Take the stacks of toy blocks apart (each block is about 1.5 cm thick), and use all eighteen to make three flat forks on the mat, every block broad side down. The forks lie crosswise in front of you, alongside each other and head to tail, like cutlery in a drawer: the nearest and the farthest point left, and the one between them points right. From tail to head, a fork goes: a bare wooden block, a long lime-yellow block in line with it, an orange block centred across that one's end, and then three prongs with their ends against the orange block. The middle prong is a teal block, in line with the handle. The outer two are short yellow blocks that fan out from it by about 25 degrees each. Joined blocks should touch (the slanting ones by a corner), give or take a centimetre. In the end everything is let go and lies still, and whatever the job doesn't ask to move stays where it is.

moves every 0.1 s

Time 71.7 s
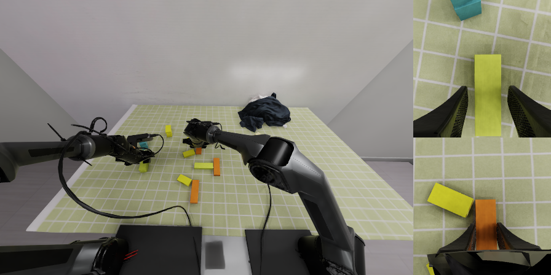C546 R494620351500591542600501498029 L431617325494594534599500516036

R500499500500500500517 L500500500500500500460
R500500500500500500514 L500500500500500500471
L500500500500500500473
L500500500500500500473
L500500500500500500473
hold
R500494500 L500494500
R500488500 L500488500
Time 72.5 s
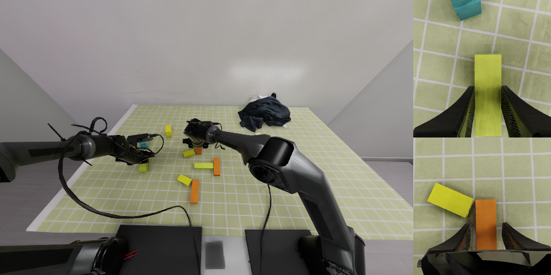C546 R494620351500591542600501498044 L431617325494594533599500516028

R502480500 L507486502499504500490
R503473500 L514484505499509501490
R514471502500499500500 L525487508498514501490
R523472503499497500500 L532490510497518502490
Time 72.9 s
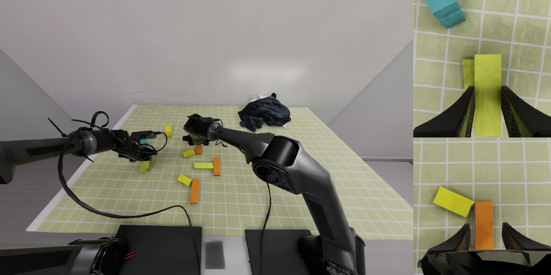C546 R496614352500590543600500499044 L436613327497595532600501507028

R535479504497495499500 L536492511496520502490
R542486506496494498500 L536495510495520502490
R543490506496494499500 L536497509495521502490
R542492506496493499500 L536497509496521502490
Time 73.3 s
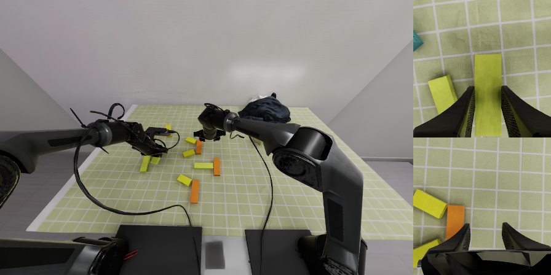C546 R509609353500592539600497505044 L448612330502596528599502484028

R541492506496493499500 L537498510496521501490
R541493506496492500500 L537497510496521501490
R541494505497492500500 L537498510496521501490
R541494505497492500500 L537497509497521501490
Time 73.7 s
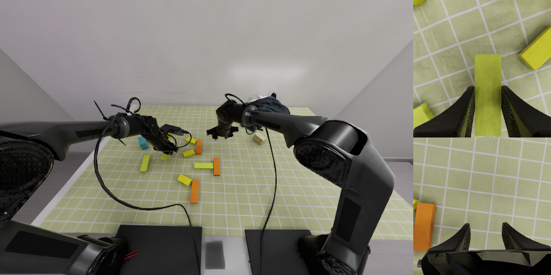C546 R524608355499594535599496513044 L461612334508597524592502461028

R540495506497492500500 L536498509497521500490
R540495506497492500500 L536498509498521500490
R541495506497493500500 L537498509498521500490
R541496505497493500500 L537497509498521500490
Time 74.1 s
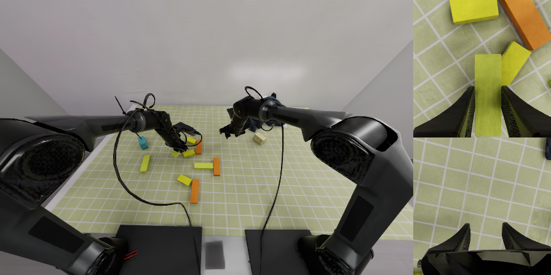C546 R538607357498595531598495522044 L473612338513597519581501441028

R541496505497492500500 L537497509498521500490
R540496506497492500500 L537498509498521499490
R540497506497492501500 L537498508499522499490
R541497505497492501500 L537498508499522498490
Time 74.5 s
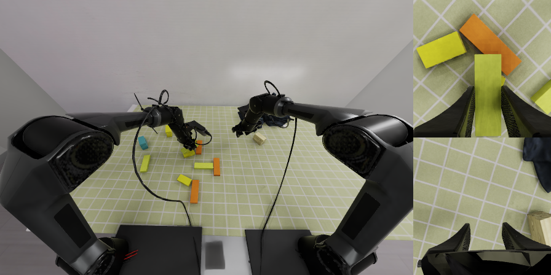C546 R553606360496596527595495530044 L485612342518597514565499424028

R541498503497492501500 L537498508500522498490
R541499503496492500500 L537498509500521498490
R538499502496492500500 L535498508500521498490
R533499502496493500500 L532498506500520498490
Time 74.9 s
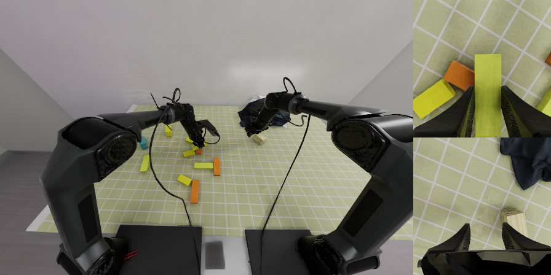C546 R567607361495597523592496538044 L497613347523597511546499411028

R521498502497495501500 L522498503500515499490
R516499502497495501500 L518498502500515498490
R514500502497494502500 L516498502500516498490
R511500502498495502500 L513497502500514498490
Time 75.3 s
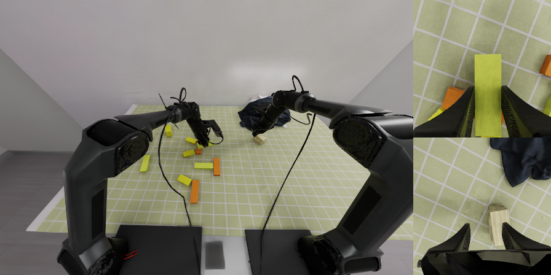C546 R573607362494598520590497544044 L503614349527596507531499405028

R510499502498495502500 L512497501501515498490
R508499502497495501500 L511497500501516497490
R506499502498496501500 L509496500501514497490
R506499501498496502500 L508496499501514497490
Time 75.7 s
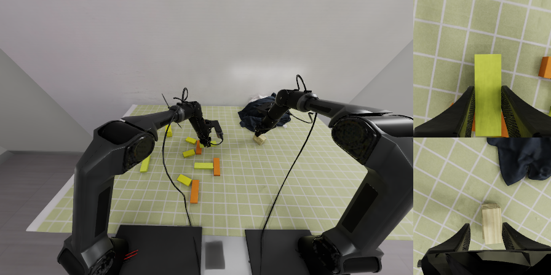C546 R577607362493598518587497549044 L507614349530595504516499401028

R506499501498495502500 L508497500501515497490
R504499501498496502500 L507497499501512498490
R505499501498496502500 L506497499501511498490
R505499501498497502500 L506497500501510498490
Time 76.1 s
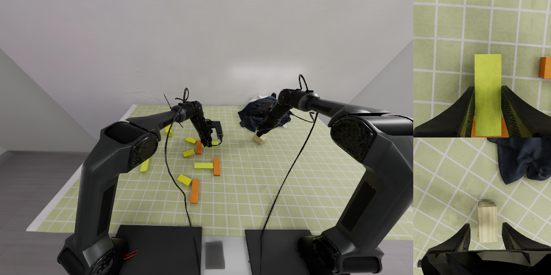C546 R579608363492598515585498553044 L509615350533595502504500400028

R504499501498498502500 L505496500500508498490
R501498500 L503496499500505499490
R499498500 L501496498
R498498500 L500495498
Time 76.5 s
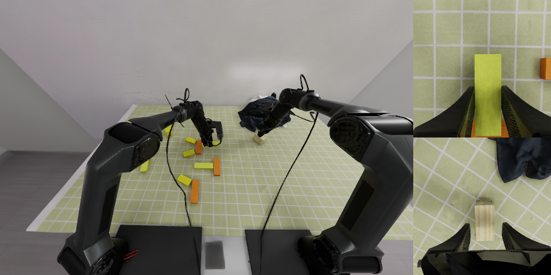C546 R580608363492599514584499554044 L510615350534594501499501400028

R498498501 L500496498
R498498501 L500496498
R499498500 L500496499
L500496499
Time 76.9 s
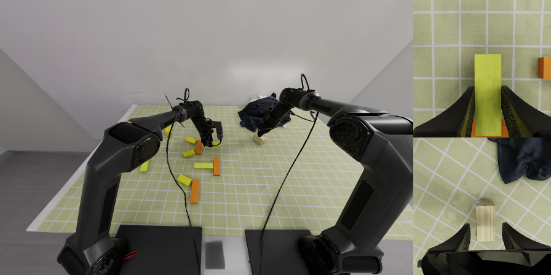C546 R579607363490599514584501554044 L510615350533594500498500400028

L500497500
L500497500
L500498500
L500498501
L500498501
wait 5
R500502501 L500502501
R500505501 L500505501
R500509501 L500509501
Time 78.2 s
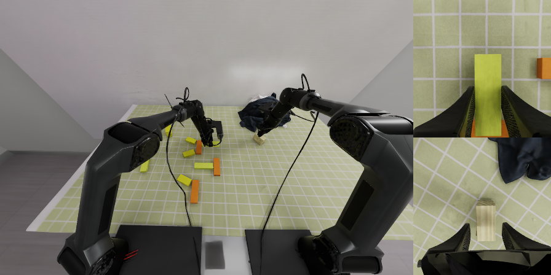C546 R579608363490599514584501554044 L510614350534594500498500400028

R500512501 L500512501
R500513501 L499515501
R500513500501500500500 L499516500
R500514499 L499518500
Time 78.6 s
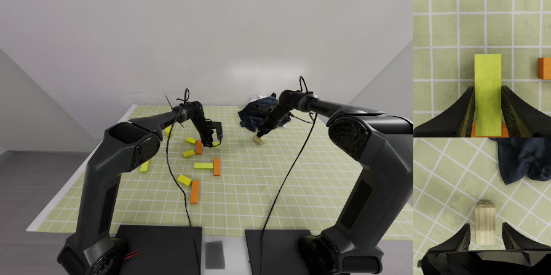C546 R580610363490598514584500554044 L510616349534594499497500400028

R500514500 L498518500
R500513500 L498518500
R500510500 L498515501
R500508499 L498512501
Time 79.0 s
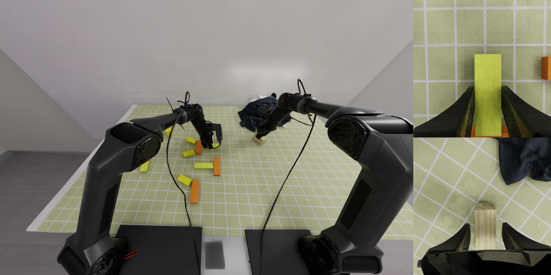C546 R580612363490598515584500554044 L510618349534594499497500400028

R500506499 L498510501
R500505499 L498509501
R500505498 L498509501
R500505498 L498509501
R500504499 L498508500
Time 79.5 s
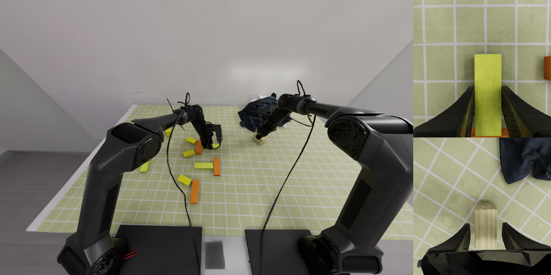C546 R580613363490598515584500554044 L510619349534594499497500400028

R500502500 L499505500
L499502501
hold
hold
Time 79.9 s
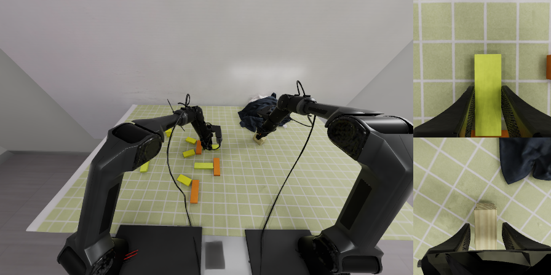C546 R580613363490598515584500554044 L509621349534594499498500400028

hold
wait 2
R500500500500500501460 L501499500500500499517
R500500500500499501460 L501499500500500499517
R500500500500500500471 L500499500500500500514
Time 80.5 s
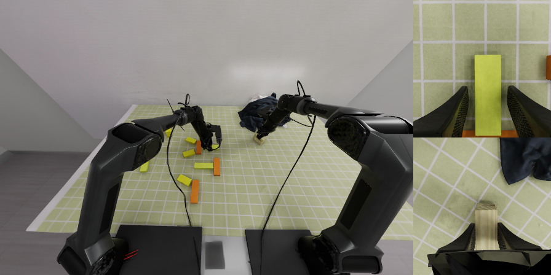C546 R579613363489598515584501554029 L510620349534594499498499400043

R500500500500500500471
R500500500500500500471
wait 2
R500494500 L500494500
R500488500 L500488500
R493486497499498500490 L499480500
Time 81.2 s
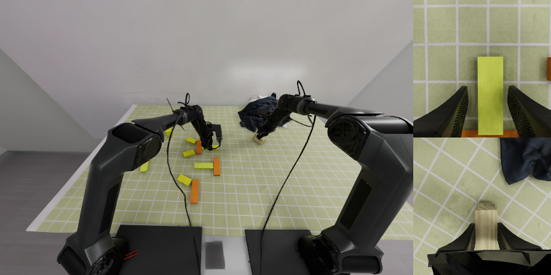C546 R579613363489598515584501555029 L510619350535594500498500400044

R486485494500496500490 L497475500
R475486490500493499490 L489474503500496500500
R466487487501491499490 L481476506501491501500
R461490484500490499490 L474482509499485502500
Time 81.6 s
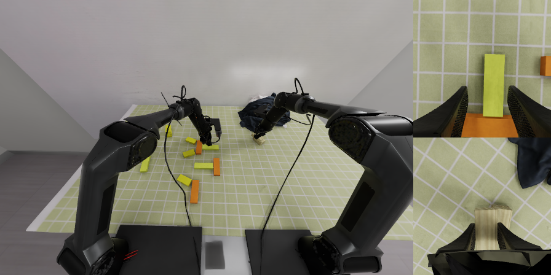C546 R572610360488598513580502560029 L507611352535594503503502400044

R461492483500490499490 L471487509497482504500
R462493484500491499490 L470492509496480504500
R463493484500491499490 L470494508497479503500
R463493484501490499490 L470494508497479503500
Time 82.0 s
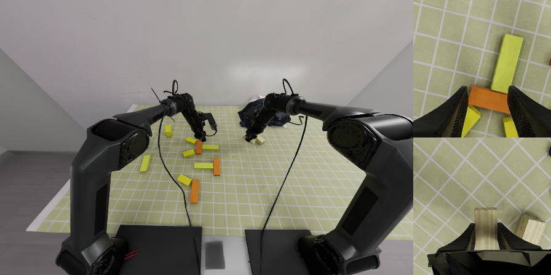C546 R559610354487599510573503568029 L499608356531595507525499403044

R463493484501490499490 L470495509497479503500
R463494484501490499490 L470496511498479503500
R462494485502491499490 L470496511498478503500
R462494484502491499490 L470496512498478503500
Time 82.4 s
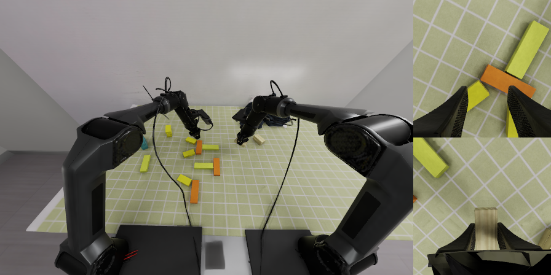C546 R547609349486599508565503576029 L490607359526596511547497412044

R462494485502491499490 L470496512498478503500
R463495485502490499490 L470496513499478503500
R463495485502490500490 L470495513499478502500
R463495485502490500490 L470495513500478502500
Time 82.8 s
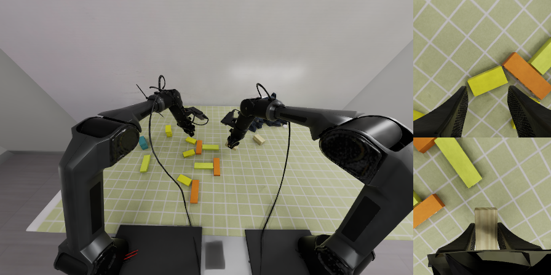C546 R535610343486599507556503583029 L480607363520597514567497426044

R462495486502491500490 L470495514500478502500
R461495486502491500490 L470495514499478502500
R460495487502491500490 L471495514498478502500
R461496487501490500490 L470499512498478502500
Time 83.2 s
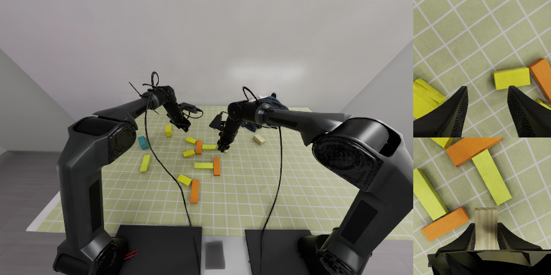C546 R522609338485599506548502588029 L472605368515597519583498445044

R462497487501490499490 L469502510498478502500
R462497485501490499490 L469503510499479502500
R462498484501490499490 L470502511500479502500
R462498484501490500490 L470502512500478501500
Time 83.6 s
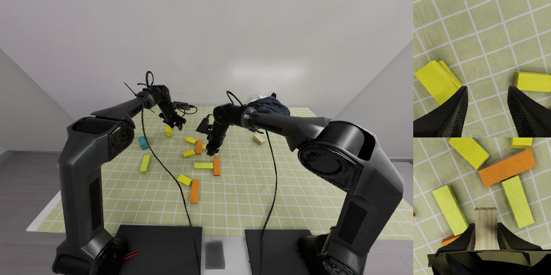C546 R509610333484599505537502593029 L463605371509598520594498466044

R462498485501491500490 L470502513501478501500
R463498485501491500490 L472502512502478501500
R463499484501491499490 L474502511502478501500
R465499484501490499490 L479502510502478501500
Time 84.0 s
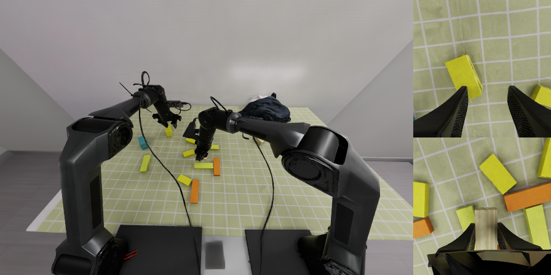C546 R497611328483599503528502596029 L455606374503597522599499490044

R468499486501491499490 L483502509501479501500
R479498491501493500490 L488501507500485501500
R483498493501493500490 L489501505501486501500
R484498493501492500490 L489501502501487500500
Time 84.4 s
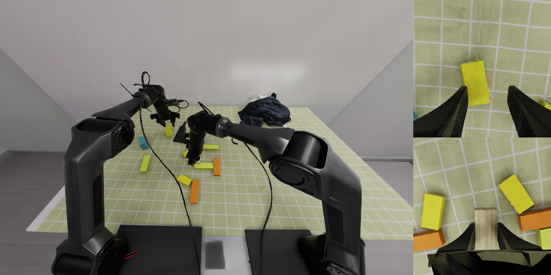C546 R489613325483599502520502598029 L452606377499597524600499508044

R486497495501493500490 L491502501501488500500
R487497494501492500490 L490502502502490501500
R488497493501492500490 L491502503502491501500
R490497494501493500490 L492501503502493501500
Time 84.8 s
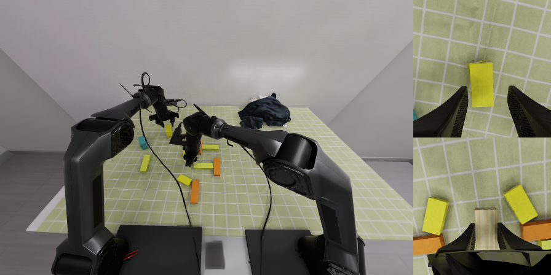C546 R486614324483599501513501599029 L450607377497597525598498519044

R491497495500493500490 L493500502501495501500
R490497495500492501490 L495501501501497501500
R492496495500493501490 L496501501
R491497494500494501490 L497501501
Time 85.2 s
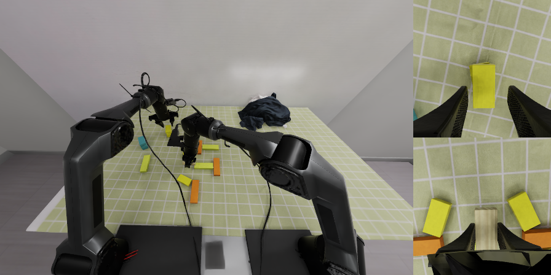C546 R484614323483599500507501600029 L449607378496597525598498522044

R490497494501494501490 L497501501
R492497495501496501490 L497501500
R494496496500497501490
R495495497
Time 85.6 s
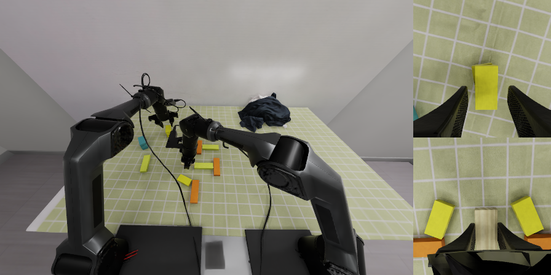C546 R483615322483599500504501600029 L448607378495597525598499522044

R495495498
R496494498
R496494498
R497495498
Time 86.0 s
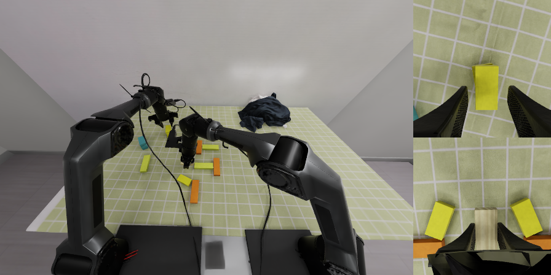C546 R482614323482598500503501600029 L448607378495597525598499522044

R498497498
R499498498
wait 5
R500502501 L501502501
R500505501 L502505502
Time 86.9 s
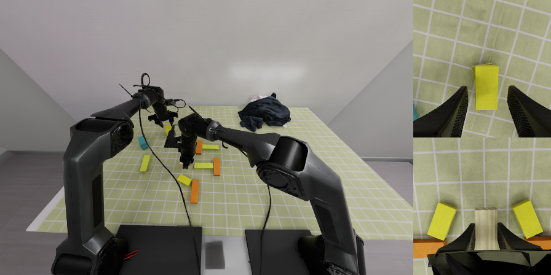C546 R482614322482598500503501600029 L448607378495597526597499522044

R500509501 L501508501
R500512501 L501511501
R500514501 L501513500
R500515502 L501512500
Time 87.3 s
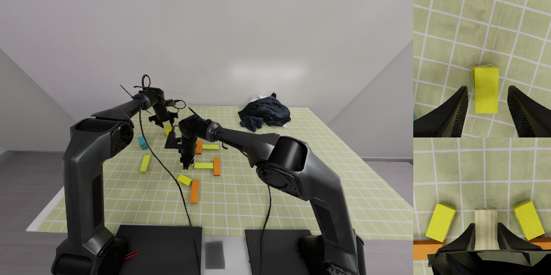C546 R482616322482598500503501600029 L448609378495596527597499522044

R501515501 L501513500
R501515501 L501513500
R501515502 L501514499
R501512502 L501512499
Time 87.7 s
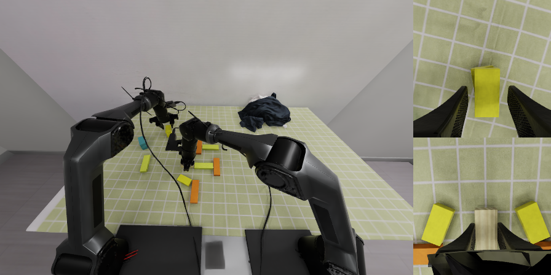C546 R482618322482598500502501600029 L448611378495596527597499522044

R501509502 L502510499
R501507501 L502507500
R501506501 L502506500
R501506501 L502507499
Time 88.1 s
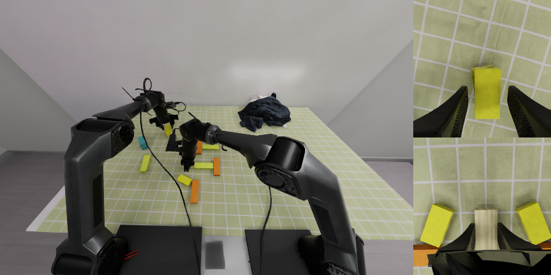C546 R482619322482598500502501600029 L448612378495596527597499523044

R501506501 L502506499
R501505501 L502505500
R500503501 L502503500
L502501500
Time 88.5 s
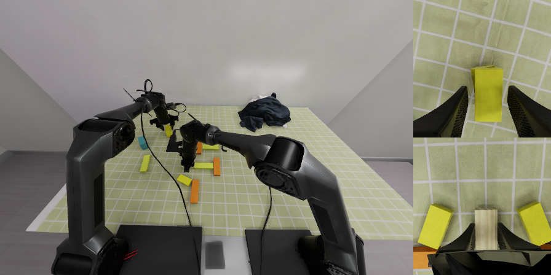C546 R482621322482598500502501600029 L448613378495597525597499523044

hold
hold
hold
R500499500500500500517 L500499500501501501460
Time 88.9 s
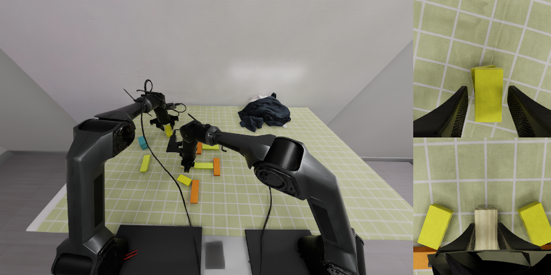C546 R482621322482598499502501600030 L448613378495597525597499523036

R500499500500500500517 L500499500500501501460
R500499500500500500514 L500499500500501500471
L500499500500500500472
L500499500500500500472
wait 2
R500493500 L500493500
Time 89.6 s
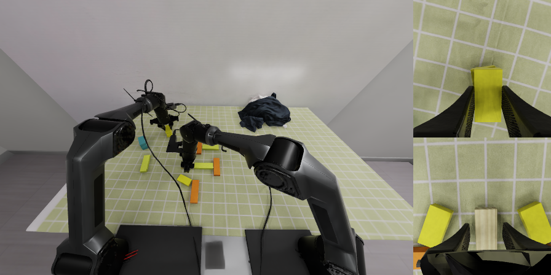C546 R482621322482598499502501600045 L448613378494596526597500522028

R500488500 L500487500
R502481501 L503487492499503500490
R505476502 L505489484499506500490
R516477507500503500500 L509492473498510500490
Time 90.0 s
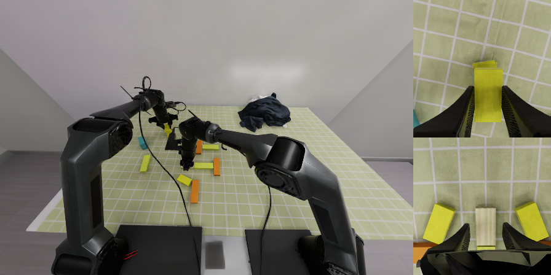C546 R482616322482598499502501600045 L448610375494597525598501519028

R527481512500505500500 L512496467498512500490
R537487517500508499500 L515498466499513500490
R542492518499510499500 L516498466499513500490
R541495518500511499500 L516499466499513499490
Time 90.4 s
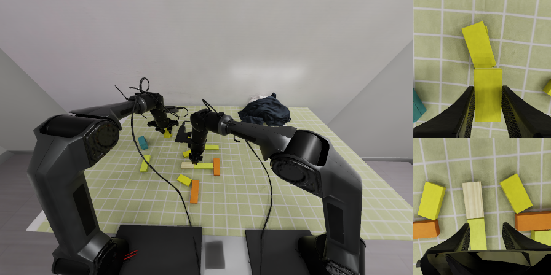C546 R493612326483599500510502599045 L452609363497597523600502504028

R540495518500512499500 L516499465499513499490
R539496518500512500500 L516500465499513499490
R540496518500512500500 L516500465500513499490
R541497518501512499500 L515500465500514499490
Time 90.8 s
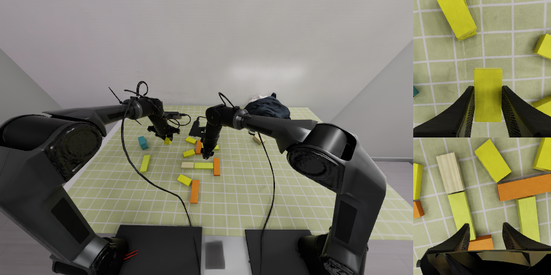C546 R506610332484599501522502597045 L456608351500598521599502489028

R541497518501513499500 L515501465500514499490
R541497518501513499500 L515501465499513499490
R541498518501512500500 L515501464499513498490
R542498518501512499500 L515501464499513498490
